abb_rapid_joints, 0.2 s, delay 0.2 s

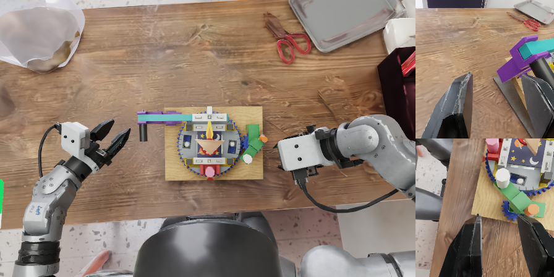R joints -66 -102 65 -30 46 5 55, 200 -135 189, 1 56 -83, 98 16 13, 31. L joints 8 55 12 -16 -57 24 -27, 290 192 136, 77 -57 -30, -51 -82 25, 43. Camera 106 9 737, 24 -1 -97, -5 -100 0
T_ROB_R: MoveAbsJ [-65.7,-102.5,64.9,-30.1,46.2,5.4,55.1], vmax, fine, tool0;
T_ROB_R: g_MoveTo 30.6;
T_ROB_L: MoveAbsJ [7.6,55.4,12.0,-15.7,-57.0,23.7,-27.3], vmax, fine, tool0;
T_ROB_L: g_MoveTo 43.4;

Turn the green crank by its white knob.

T_ROB_R: MoveAbsJ [-58.2,-110.4,72.1,-28.3,56.9,0.1,45.7], vmax, fine, tool0;
T_ROB_R: g_MoveTo 31.9;
T_ROB_L: g_MoveTo 44.0;
